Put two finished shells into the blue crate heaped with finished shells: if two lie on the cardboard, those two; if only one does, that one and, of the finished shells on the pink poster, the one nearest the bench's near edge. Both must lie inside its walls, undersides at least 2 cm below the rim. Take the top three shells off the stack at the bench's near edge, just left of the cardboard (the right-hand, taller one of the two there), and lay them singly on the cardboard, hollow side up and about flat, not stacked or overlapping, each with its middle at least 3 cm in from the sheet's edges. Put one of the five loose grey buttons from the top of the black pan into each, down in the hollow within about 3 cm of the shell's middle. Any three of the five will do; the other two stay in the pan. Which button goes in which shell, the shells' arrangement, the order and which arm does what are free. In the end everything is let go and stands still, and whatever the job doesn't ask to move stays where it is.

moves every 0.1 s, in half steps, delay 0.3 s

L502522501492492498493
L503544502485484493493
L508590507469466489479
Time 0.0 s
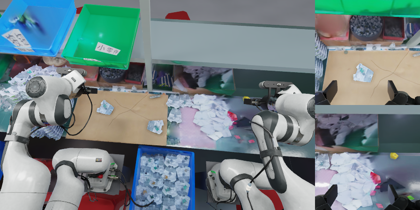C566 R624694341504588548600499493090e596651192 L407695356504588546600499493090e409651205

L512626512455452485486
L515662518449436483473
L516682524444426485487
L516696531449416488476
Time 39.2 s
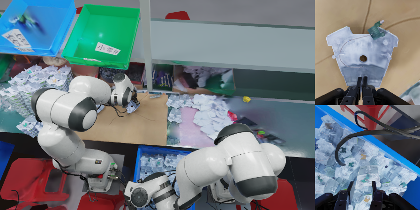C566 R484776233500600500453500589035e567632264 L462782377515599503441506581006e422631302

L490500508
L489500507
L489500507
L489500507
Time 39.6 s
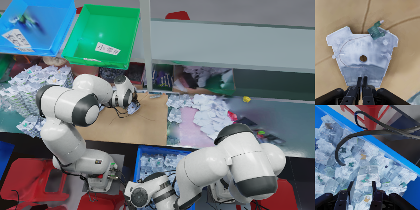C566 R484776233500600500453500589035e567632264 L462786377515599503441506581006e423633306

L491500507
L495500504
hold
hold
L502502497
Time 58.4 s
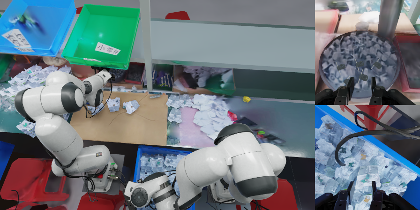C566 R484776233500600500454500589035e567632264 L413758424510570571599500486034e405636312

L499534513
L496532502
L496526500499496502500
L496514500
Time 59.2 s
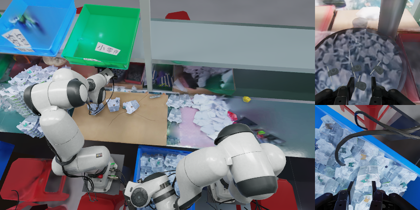C566 R484776233500600500454500589035e567632264 L415766430511571570599500485034e405642320

L493504500e492504502
L498506499
L499506497
L498506496500502500466
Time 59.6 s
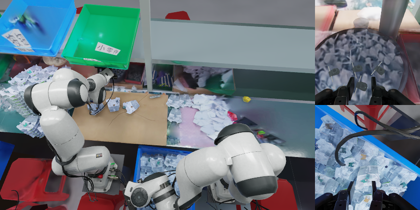C566 R484776233500600500454500589035e567632264 L414766430509571570599500487034e405642320

L497506493498502499466
L497508493498502499468
L499510495497500501478
L499496495499500502478
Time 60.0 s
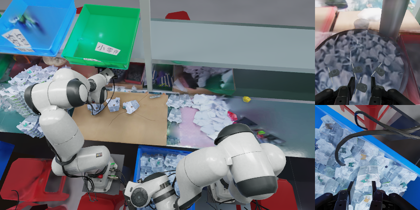C566 R484776233500600500454500589035e567632264 L414766431509570571599500487028e404643321

L500484496500500500478
L499476497
L499468497
L501466498
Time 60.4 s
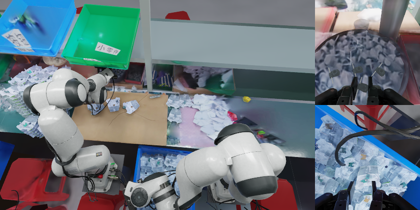C566 R484776233500600500454500589035e567632264 L414766431510570571599500486023e403643321

L501462498
L502462497
L502464497
L502466497
L502468497
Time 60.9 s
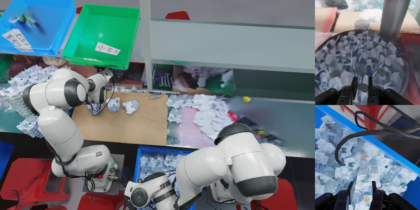C566 R484776233500600500454500589035e567632264 L414765431510569571599500487023e403643321

L500464484
L500460472
L498460457
L496464444
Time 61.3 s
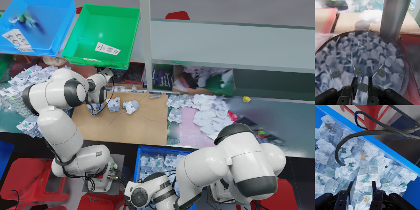C566 R484776233500600500454500589035e567632264 L414765431510569571599500487023e403642320

L495468439496500500490
L497470440
L499472448
L502474457
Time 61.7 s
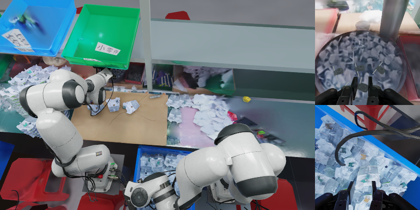C566 R484776233500600500454500589035e567632264 L413762428509570571599500487023e403640317

L506474471
L506474483
L506474490
L507476492
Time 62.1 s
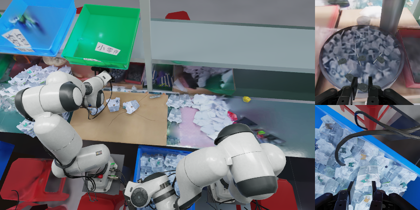C566 R484776233500600500454500589035e567632264 L412762421509571570599501487023e403637313

L507476492
L507476492
L504478493
L501484494
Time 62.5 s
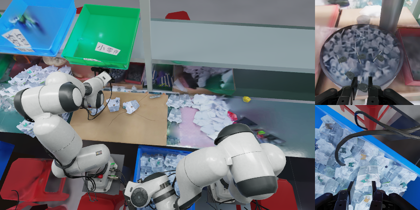C566 R484776233500600500454500589035e567632264 L412762420509571570599501486023e403636312

L500490496
hold
hold
L499506502
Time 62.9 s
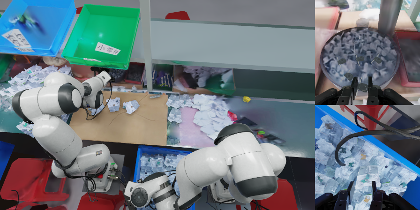C566 R484776233500600500454500589035e567632264 L413759420510570570599500487023e403635310

L498506503
L498506503
L498506503
L498506503
L498506503
L501506503
L502504504
L502504504
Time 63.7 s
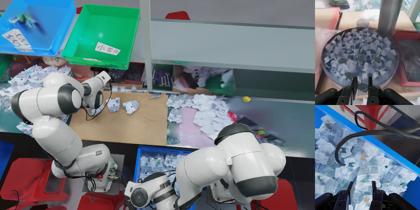C566 R484776233500600500454500589035e567632264 L413758419509570570599500487023e404635309

L502504504
L505504484496502502490
L507504465492500502490
L513506424486500503490
L518504385482500503490
L520510354476498504490
